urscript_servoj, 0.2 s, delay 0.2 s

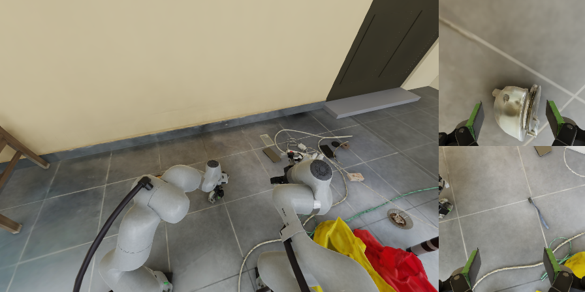R joints -3 -63 -7 -160 -4 124 -7, 347 -360 399, 46 -1 -89, 2 -100 2, 88. L joints -35 32 3 -116 -2 147 12, 505 -15 23, 0 1 -100, -67 -74 -1, 87. Camera -123 -32 1154, 70 -3 -72, -5 -100 -1
servoj([-0.0541, -1.0920, -0.1220, -2.7909, -0.0632, 2.1696, -0.1221]) # right
rq_move(0) # right
servoj([-0.6173, 0.5579, 0.0504, -2.0257, -0.0420, 2.5711, 0.2075]) # left
rq_move(2) # left

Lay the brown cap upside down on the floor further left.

servoj([-0.6189, 0.3603, 0.0563, -2.0356, -0.0341, 2.3821, 0.2053]) # left
rq_move(123) # left
